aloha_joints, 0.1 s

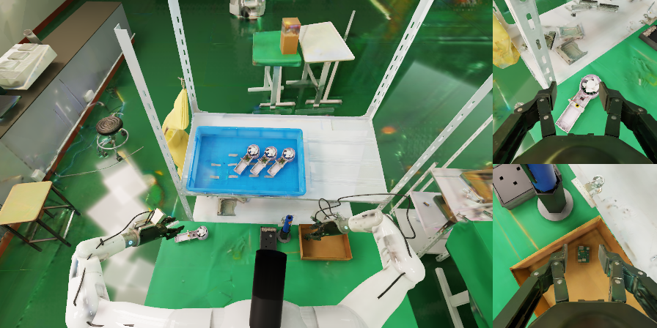R joints 100 -36 -77 52 -68 -65 22, 482 -287 89, 28 42 -86, 83 -56 0, 44. L joints -79 17 43 -51 54 72 -12, 482 358 197, 56 -53 -63, -66 -75 3, 59. Camera -78 49 1335, 63 -1 -78, -1 -100 1
[-1.381, 0.295, 0.742, -0.892, 0.945, 1.258, -0.212, 0.62, 1.744, -0.627, -1.339, 0.904, -1.189, -1.128, 0.389, 0.47]

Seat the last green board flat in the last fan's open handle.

[-1.342, 0.336, 0.751, -0.830, 0.956, 1.220, -0.154, 0.63, 1.789, -0.677, -1.380, 0.891, -1.251, -1.142, 0.449, 0.48]
